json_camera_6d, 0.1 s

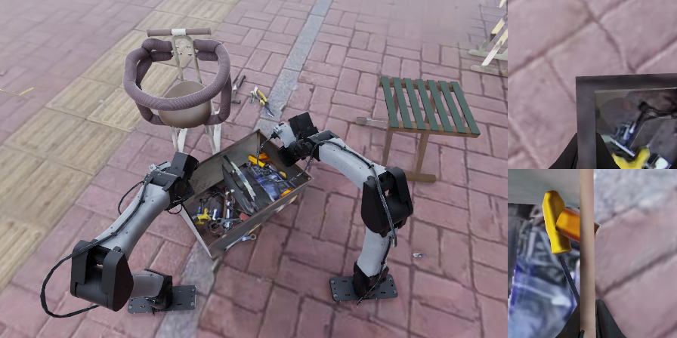R 101 -50 1032, -38 10 92, 75 -55 37, 6. L -256 85 942, -27 16 95, 82 -48 31, 7. Camera 978, 0 -57 -82
{"right": {"position": [0.101, -0.050, 1.032], "rotation": [-0.544, -0.829, -0.133, 0.749, -0.551, 0.369], "gripper": 0.006}, "left": {"position": [-0.256, 0.085, 0.942], "rotation": [-0.504, -0.864, 0.007, 0.821, -0.476, 0.314], "gripper": 0.007}}

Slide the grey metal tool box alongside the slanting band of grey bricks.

{"right": {"position": [0.106, -0.080, 1.016], "rotation": [-0.542, -0.823, -0.171, 0.743, -0.564, 0.360], "gripper": 0.000}, "left": {"position": [-0.225, 0.065, 0.931], "rotation": [-0.546, -0.838, -0.020, 0.817, -0.537, 0.211], "gripper": 0.000}}
